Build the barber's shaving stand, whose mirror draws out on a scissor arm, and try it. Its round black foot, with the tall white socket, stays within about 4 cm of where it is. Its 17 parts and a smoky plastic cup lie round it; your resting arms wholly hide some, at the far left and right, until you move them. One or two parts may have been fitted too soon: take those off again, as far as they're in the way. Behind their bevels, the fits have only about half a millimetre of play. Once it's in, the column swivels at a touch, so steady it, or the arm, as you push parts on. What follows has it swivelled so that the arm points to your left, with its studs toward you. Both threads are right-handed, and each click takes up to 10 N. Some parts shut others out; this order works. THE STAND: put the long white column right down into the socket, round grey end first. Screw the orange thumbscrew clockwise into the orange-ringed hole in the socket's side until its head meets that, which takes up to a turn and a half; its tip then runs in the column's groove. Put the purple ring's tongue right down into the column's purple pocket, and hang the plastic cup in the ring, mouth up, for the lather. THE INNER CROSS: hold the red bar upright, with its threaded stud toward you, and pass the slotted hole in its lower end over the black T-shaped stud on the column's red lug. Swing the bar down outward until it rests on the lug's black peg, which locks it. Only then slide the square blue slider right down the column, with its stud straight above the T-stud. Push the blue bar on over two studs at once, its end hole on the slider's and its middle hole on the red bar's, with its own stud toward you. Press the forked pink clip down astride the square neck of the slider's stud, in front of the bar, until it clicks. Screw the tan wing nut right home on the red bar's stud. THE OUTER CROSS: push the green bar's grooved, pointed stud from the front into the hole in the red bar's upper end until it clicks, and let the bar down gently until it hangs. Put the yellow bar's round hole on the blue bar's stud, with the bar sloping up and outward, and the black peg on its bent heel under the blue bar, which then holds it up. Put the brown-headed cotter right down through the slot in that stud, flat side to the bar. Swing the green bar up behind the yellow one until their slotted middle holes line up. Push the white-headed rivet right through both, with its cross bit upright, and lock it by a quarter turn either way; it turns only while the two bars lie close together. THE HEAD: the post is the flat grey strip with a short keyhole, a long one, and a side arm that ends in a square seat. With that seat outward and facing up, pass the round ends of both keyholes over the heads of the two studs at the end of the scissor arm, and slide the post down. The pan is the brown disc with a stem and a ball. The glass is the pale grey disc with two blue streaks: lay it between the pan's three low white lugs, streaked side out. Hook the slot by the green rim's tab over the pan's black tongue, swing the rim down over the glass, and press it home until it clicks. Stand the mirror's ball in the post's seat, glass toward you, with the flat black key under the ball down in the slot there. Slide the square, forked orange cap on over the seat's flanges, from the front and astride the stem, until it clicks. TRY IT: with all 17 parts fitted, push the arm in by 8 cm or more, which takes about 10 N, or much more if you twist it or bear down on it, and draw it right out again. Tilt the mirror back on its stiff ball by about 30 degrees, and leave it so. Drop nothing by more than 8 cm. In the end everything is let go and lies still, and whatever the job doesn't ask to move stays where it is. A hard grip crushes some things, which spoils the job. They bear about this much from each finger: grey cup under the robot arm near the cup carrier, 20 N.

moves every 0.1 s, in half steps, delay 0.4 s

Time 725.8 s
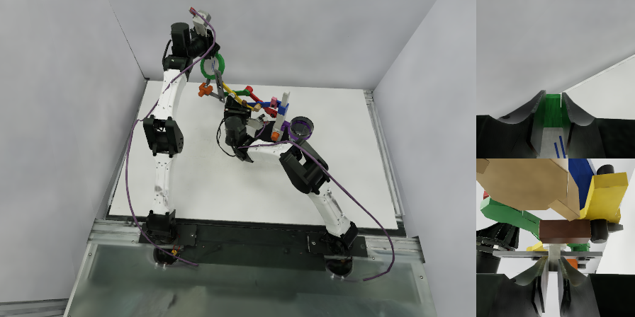C562 R491683422511498599500600502012 L477657468555516582583492445018

L502510506
L500510506
L500508506
L500506504
L502506502
L502506502
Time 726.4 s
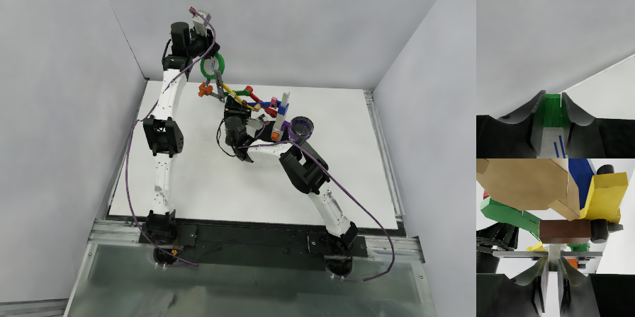C562 R491683422511498599500600502012 L477657467555516582583492445018

L500506502
L500506502
L500506502
L502506500
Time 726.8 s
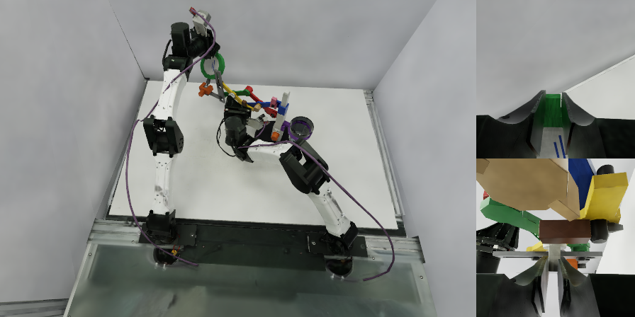C562 R491684422511498599500600502012 L477658468556516582583492445018

L500504500
L500504500
L498506500
L500504500
L500506500
L500504500
L500504500
L500504500
L500504500
L498502498502500500500
L496498494504498498500
L493492488508498496500
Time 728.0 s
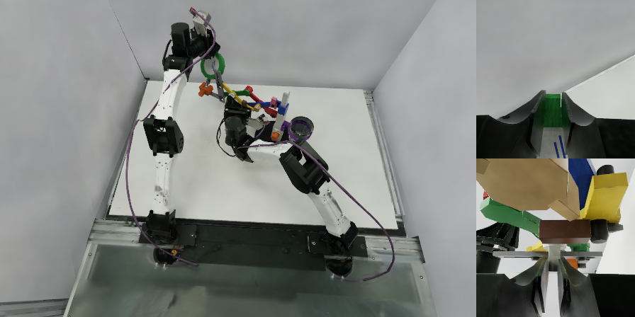C562 R491684422511498599500600502012 L477658468556515582583492445018

L489478479508498496500
L487476475508498494500
L486474473508500492500
L484472471510500491500
L482470471509500489500
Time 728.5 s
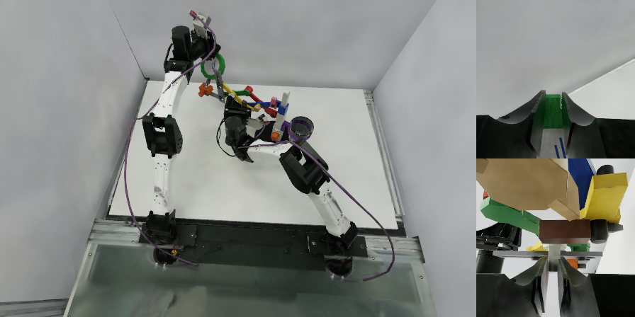C562 R491684421511498599500600502012 L477659469556511582583493444018

L480470471507500490500
L478470471507500490500
L483470475506500492500
L482470473506500492500
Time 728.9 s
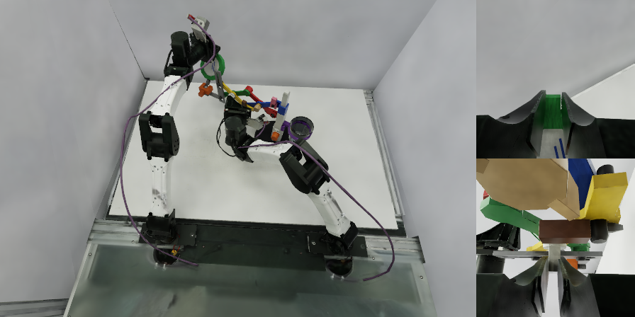C562 R491684421511498599500600502012 L477658466556503583583495444018

L480470473506500492500
L480470473506500494500
L483472477
L487476481
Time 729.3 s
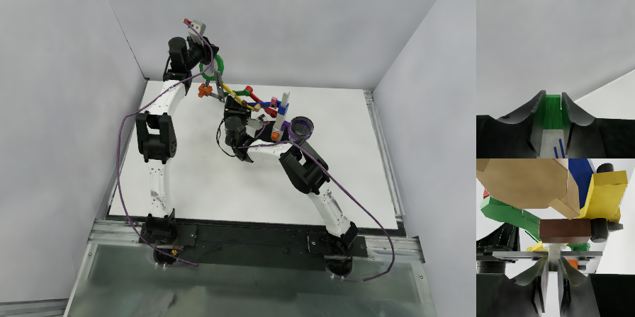C562 R491684421511498599500600502012 L475657464555496583583494444018

L487476483
L487478483
L489478485
L491480486
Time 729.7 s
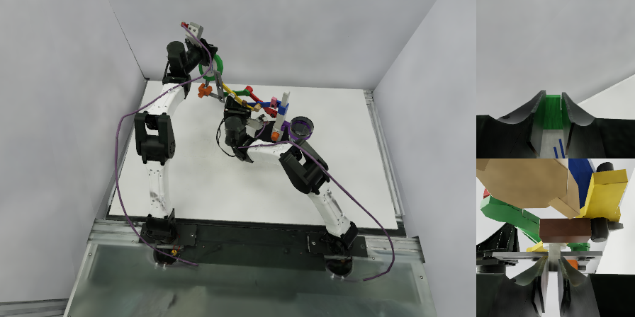C562 R491684421511498599500600502012 L474656463555491583583494445018

L495482490
L498486494
L500488498
L504490500
